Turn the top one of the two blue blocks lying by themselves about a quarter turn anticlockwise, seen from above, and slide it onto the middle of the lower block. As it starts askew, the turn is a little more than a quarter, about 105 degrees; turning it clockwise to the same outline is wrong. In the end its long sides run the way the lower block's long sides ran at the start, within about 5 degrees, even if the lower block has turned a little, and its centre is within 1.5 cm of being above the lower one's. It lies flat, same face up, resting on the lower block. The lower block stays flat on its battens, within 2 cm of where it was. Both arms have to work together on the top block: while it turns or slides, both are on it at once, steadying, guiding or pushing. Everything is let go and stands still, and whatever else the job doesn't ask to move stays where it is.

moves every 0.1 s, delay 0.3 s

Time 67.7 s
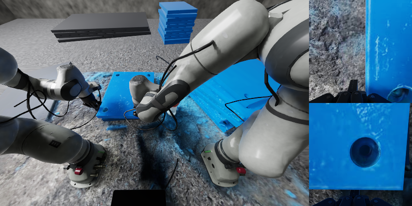C553 R480660330501600499600499499000e562516296 L391659349500600497600500498000e392507273

R505498526501498501500 L509500501501498500500
R511498534502496502500 L515500502501496500500
R511498534502498502500 L515500502
R500500500500500500500 L500500500500500500500
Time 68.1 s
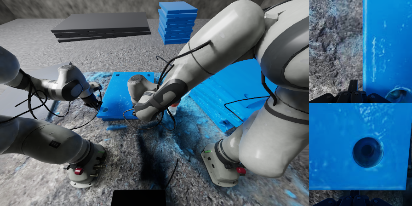C553 R479660330502600498600498499000e561517296 L392659349500600497600500498000e392507274

R500500500 L500500500
R501499508
R502500504
R497500496
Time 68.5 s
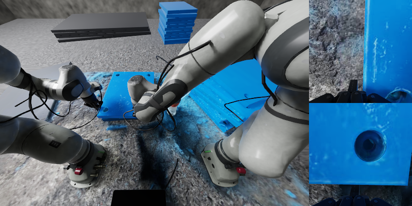C553 R480660329502600497600498501000e561517296 L392659349499600497600501501000e392507274

R497500497
R497500498
R500501500
hold
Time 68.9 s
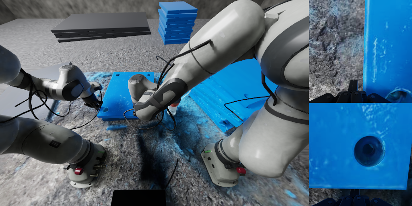C553 R480660330502600497600498501000e562517296 L392659349499600497600501501000e392507274

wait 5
R500494496 L495494500
R500487491 L491487500
R500473487 L488474499
R501465487 L488466498
R501459490500499500540 L490459498500500501540
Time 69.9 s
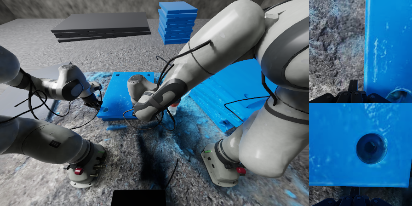C553 R479659329502600497600498501000e562516295 L392658350499600497600501501000e392508271

R501458492499499500540 L492457499500500501540
R501460494499500500540 L495459499500500501540
R500462496499500500540 L496462498499500500540
R500470497499500500540 L498469498499500500540
